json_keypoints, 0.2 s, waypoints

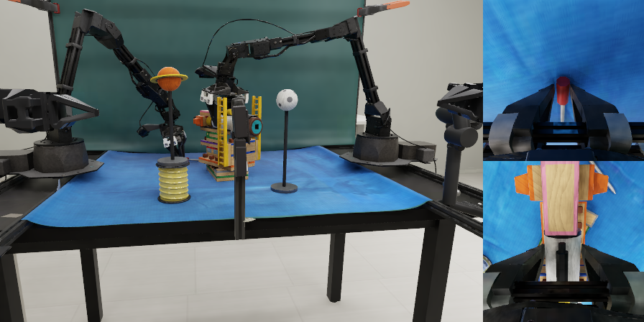R 51 16 163, 20 14 -97, 57 -82 0, 43. L 223 150 13, -4 -23 -97, 98 -20 1, 15. Camera -979 107 274, 96 -14 -22, -15 -99 0
{"right": {"points": [26.7, -0.9, 279.4, 32.7, 42.3, 163.3, 68.6, -9.6, 163.0]}, "left": {"points": [227.3, 178.4, 129.3, 239.8, 147.0, 12.8, 205.9, 153.9, 12.5]}}

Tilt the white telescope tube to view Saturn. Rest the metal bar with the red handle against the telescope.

{"right": {"points": [24.9, 1.8, 279.2, 40.3, 38.6, 163.1, 63.8, -8.0, 163.1]}, "left": {"points": [228.3, 179.9, 128.5, 235.7, 149.7, 12.0, 212.1, 154.4, 11.7]}}
